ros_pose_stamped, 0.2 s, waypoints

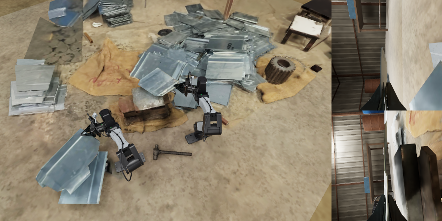R 290 -191 277, 63 77 -5, -9 1 -100, 3. L 181 461 244, 3 100 -8, 2 -8 -100, 3. Camera -468 202 1233, 52 -22 -83, -38 -92 0
right_pose: {position: {x: 0.2905, y: -0.1913, z: 0.2773}, orientation: {x: -0.672, y: 0.270, z: -0.204, w: 0.658}}
right_gripper: {position: 0.0031}
left_pose: {position: {x: 0.1809, y: 0.4605, z: 0.2435}, orientation: {x: -0.736, y: 0.002, z: -0.016, w: 0.677}}
left_gripper: {position: 0.0032}

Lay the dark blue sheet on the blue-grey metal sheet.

right_pose: {position: {x: 0.2693, y: -0.1315, z: 0.2920}, orientation: {x: -0.698, y: 0.175, z: -0.162, w: 0.675}}
right_gripper: {position: 0.0000}
left_pose: {position: {x: 0.1458, y: 0.4729, z: 0.2227}, orientation: {x: -0.728, y: -0.064, z: 0.058, w: 0.680}}
left_gripper: {position: 0.0000}
